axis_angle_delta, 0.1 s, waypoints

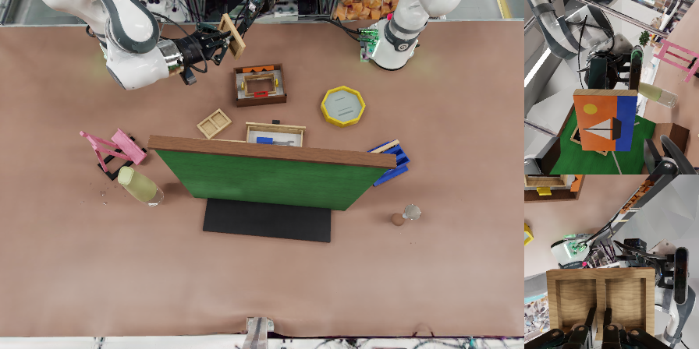R 173 -77 314, -58 79 -21, -80 -50 33, 9. L 116 -46 293, 86 -50 5, -16 -36 -92, 85. Camera 870 30 1042, -34 -1 -94, 0 100 -2

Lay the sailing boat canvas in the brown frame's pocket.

right position: 0.1 0.1 -0.1; rotation: -0.04 1.00 0.04 1.0; gripper: 0.0
left position: 0.2 -0.1 -0.1; rotation: -0.50 0.19 0.85 0.4; gripper: 8.5
